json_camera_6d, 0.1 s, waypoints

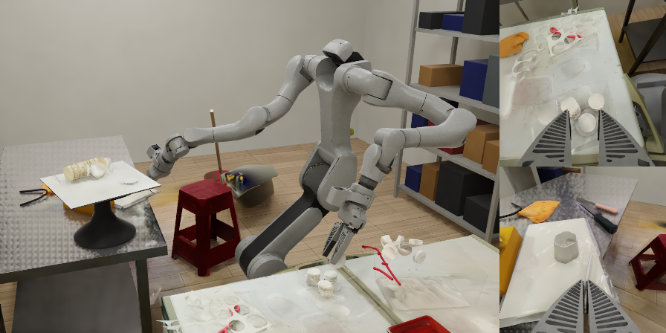R -462 82 2270, -51 50 70, 70 -23 68, 5. L 249 276 1571, -43 90 8, -26 -21 94, 51. Camera 911, 0 -94 -34
{"right": {"position": [-0.462, 0.082, 2.270], "rotation": [-0.496, -0.836, 0.234, 0.700, -0.226, 0.677], "gripper": 0.005}, "left": {"position": [0.249, 0.276, 1.571], "rotation": [-0.862, -0.386, -0.327, -0.262, -0.213, 0.941], "gripper": 0.051}}

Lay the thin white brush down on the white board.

{"right": {"position": [-0.470, 0.061, 2.270], "rotation": [-0.494, -0.838, 0.233, 0.705, -0.229, 0.672], "gripper": 0.002}, "left": {"position": [0.249, 0.275, 1.572], "rotation": [-0.862, -0.388, -0.328, -0.262, -0.213, 0.941], "gripper": 0.051}}
